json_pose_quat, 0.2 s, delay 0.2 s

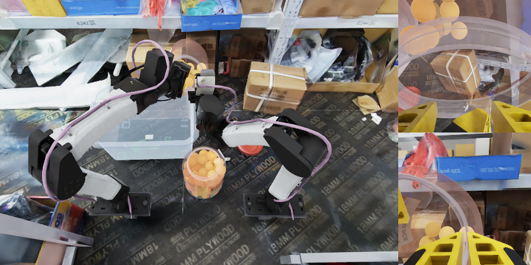R 362 -18 424, 100 3 9, 3 -100 -1, 3. L 353 44 430, 73 -42 -53, 42 -33 84, 47. Camera -197 -12 1011, 50 1 -86, 1 -100 0
{"right": {"position": [0.362, -0.018, 0.424], "rotation": [0.014, -0.674, -0.009, -0.738], "gripper": 0.003}, "left": {"position": [0.353, 0.044, 0.430], "rotation": [0.409, 0.772, 0.411, 0.258], "gripper": 0.047}}

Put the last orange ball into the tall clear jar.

{"right": {"gripper": 0.000}, "left": {"position": [0.314, 0.067, 0.458], "rotation": [0.411, 0.772, 0.410, 0.259]}}
